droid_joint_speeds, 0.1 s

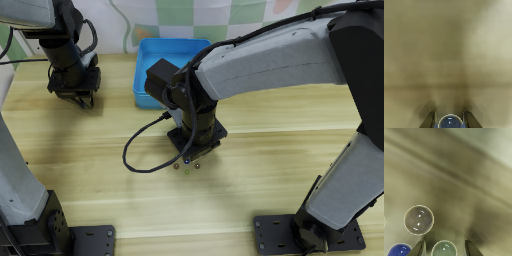R joints 48 97 52 -46 0 19, 176 -32 16, -1 -1 -100, 49 -87 0, 23. L joints 0 110 68 -50 0 0, 328 227 14, -2 0 -100, -1 -100 0, 17. Camera -87 6 548, 53 -5 -85, -6 -100 2

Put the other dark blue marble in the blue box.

[0.00, 0.00, 0.00, 0.00, 0.00, 0.00, 0.77, 0.00, 0.00, 0.00, 0.00, 0.00, 0.00, 0.89]
